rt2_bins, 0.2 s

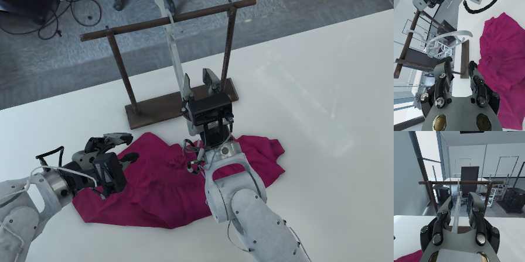R 574 -98 367, 96 2 26, 2 -100 0, 33. L 510 70 267, 38 -87 -32, -72 -6 -69, 36. Camera 237 5 918, 37 -12 -92, -30 -95 0

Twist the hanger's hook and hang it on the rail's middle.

1 128 128 128 128 128 128 183 128 128 128 128 128 128 178
